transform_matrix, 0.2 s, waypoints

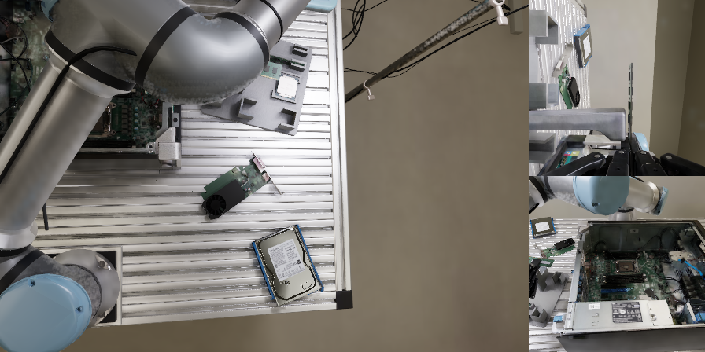R 300 425 150, -23 -97 -1, 0 -1 100, 3. Camera 197 149 867, 20 7 -98, 98 -3 20
matrix: 0.973 -0.003 -0.230 0.300 -0.230 -0.006 -0.973 0.425 0.002 1.000 -0.006 0.150; gripper: 0.003

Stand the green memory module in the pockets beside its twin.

matrix: 0.973 -0.005 -0.230 0.301 -0.230 -0.007 -0.973 0.427 0.003 1.000 -0.008 0.158; gripper: 0.000
